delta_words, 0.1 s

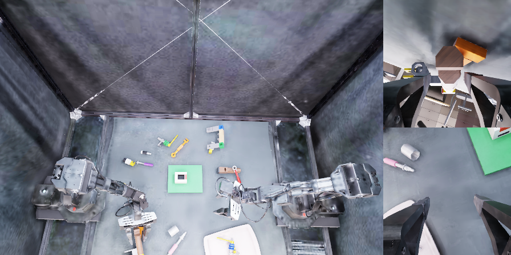R 134 1139 188, -70 72 -4, 22 26 94, 59. L -192 1231 53, -6 71 -71, 92 30 23, 44. Camera 1256, 2 90 42, 100 -3 0

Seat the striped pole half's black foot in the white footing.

R right 0 L down 2 away 1 tipaway 0 close 1
